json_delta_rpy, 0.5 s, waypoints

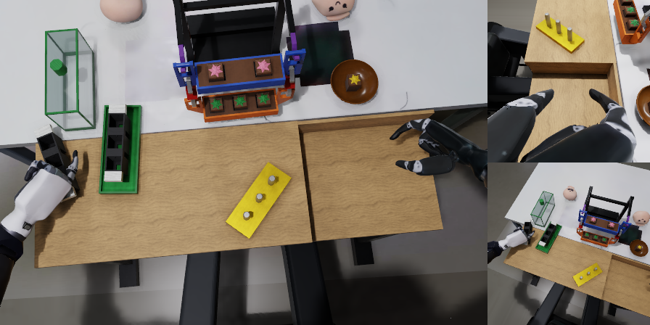R 426 -279 170, -5 74 -67, 100 5 -2, 41, tips -4 91 169, -5 150 186, -15 93 120, -33 96 122, -55 97 120. L 479 401 51, 83 25 -49, 35 -93 11, 70, tips -2 96 161, -2 188 162, 8 104 106, 27 105 107, 46 109 109. Camera 223 20 1014, 23 -2 -97, -7 -100 0

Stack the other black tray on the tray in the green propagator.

{"right": {"position": {"x": 0.1, "y": 0.1, "z": 0.2}, "rotation": {"roll": 0.1, "pitch": -0.1, "yaw": 0.0}, "grip": 0.53, "thumb": {"thumb_x": 0.0, "thumb_y": 0.2, "thumb_z": -0.1}, "index": {"index_x": 0.1, "index_y": -0.9, "index_z": 0.0}, "middle": {"middle_x": 0.0, "middle_y": 0.0, "middle_z": -0.2}}, "left": {"position": {"x": -0.4, "y": -0.7, "z": -4.7}, "rotation": {"roll": -0.2, "pitch": 0.3, "yaw": 0.0}, "grip": 0.81, "thumb": {"thumb_x": 0.0, "thumb_y": 0.3, "thumb_z": 0.0}, "index": {"index_x": 0.0, "index_y": -0.3, "index_z": 0.1}}}
